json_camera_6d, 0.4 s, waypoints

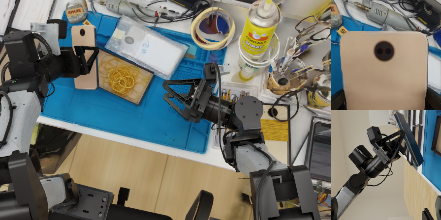R 9 -41 919, -92 -37 9, 0 23 97, 98. L -203 -144 1004, 50 -46 74, 84 7 -53, 75. Camera 1053, 0 -21 -98
{"right": {"position": [0.009, -0.041, 0.919], "rotation": [0.382, -0.899, 0.215, 0.005, 0.235, 0.972], "gripper": 0.098}, "left": {"position": [-0.203, -0.144, 1.004], "rotation": [-0.191, -0.887, -0.420, 0.845, 0.069, -0.530], "gripper": 0.075}}

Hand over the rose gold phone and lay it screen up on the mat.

{"right": {"position": [0.009, -0.041, 0.919], "rotation": [0.382, -0.899, 0.215, 0.005, 0.234, 0.972], "gripper": 0.098}, "left": {"position": [-0.133, -0.127, 0.955], "rotation": [-0.467, -0.872, -0.148, 0.399, -0.059, -0.915], "gripper": 0.060}}
